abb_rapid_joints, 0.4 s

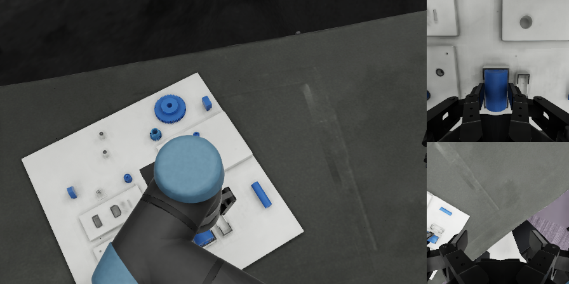R joints -204 -118 116 -89 -91 17, 325 -254 320, 1 -2 -100, -66 -75 0, 85. L joints -223 -79 129 -140 -90 -60, 410 50 45, 1 0 -100, 28 -96 0, 34. Camera 239 64 777, 39 -10 -91, -24 -97 0
T_ROB_R: MoveAbsJ [-204.5,-117.8,115.5,-88.6,-90.8,17.3], vmax, fine, tool0;
T_ROB_R: g_MoveTo 84.9;
T_ROB_L: MoveAbsJ [-223.3,-78.9,128.6,-139.7,-89.6,-59.8], vmax, fine, tool0;
T_ROB_L: g_MoveTo 34.3;

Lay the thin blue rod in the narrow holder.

T_ROB_L: MoveAbsJ [-223.3,-80.7,128.0,-137.2,-89.6,-59.8], vmax, fine, tool0;
T_ROB_L: g_MoveTo 45.6;
